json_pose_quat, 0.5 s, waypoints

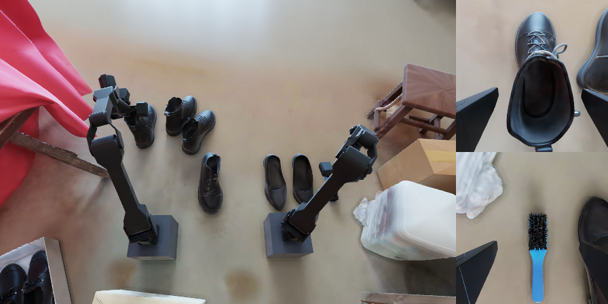R 204 -491 126, -37 -6 -93, -2 100 -6, 86. L 509 385 172, 36 -4 -93, 3 -100 5, 86. Camera -154 -18 1085, 46 -2 -89, -2 -100 1
{"right": {"position": [0.204, -0.491, 0.126], "rotation": [0.188, 0.002, -0.982, 0.032], "gripper": 0.086}, "left": {"position": [0.509, 0.385, 0.172], "rotation": [0.023, 0.983, 0.020, 0.181], "gripper": 0.086}}

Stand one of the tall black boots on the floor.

{"right": {"position": [0.204, -0.492, 0.126], "rotation": [0.188, 0.001, -0.982, 0.032]}, "left": {"position": [0.521, 0.383, 0.139], "rotation": [0.020, 0.983, 0.021, 0.180]}}
